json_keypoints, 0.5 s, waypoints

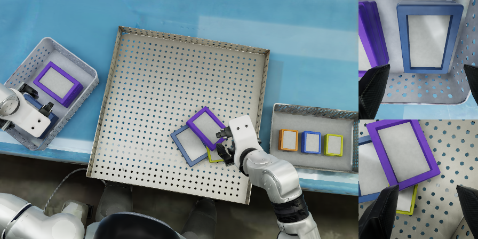R 285 -124 56, 36 36 -86, 56 -82 -11, 61. L 227 372 81, 5 13 -99, -93 38 0, 78. Camera 135 -35 966, 19 5 -98, 25 -97 0
{"right": {"points": [241.2, -166.9, 159.0, 262.1, -90.6, 60.0, 307.2, -157.4, 51.3]}, "left": {"points": [220.7, 356.6, 200.3, 181.9, 390.8, 81.4, 272.6, 353.8, 81.5]}}

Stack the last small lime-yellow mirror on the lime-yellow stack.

{"right": {"points": [205.7, -161.2, 149.1, 238.4, -73.9, 63.7, 269.5, -144.0, 41.3]}, "left": {"points": [220.7, 356.7, 200.2, 181.9, 391.0, 81.4, 272.6, 354.1, 81.5]}}
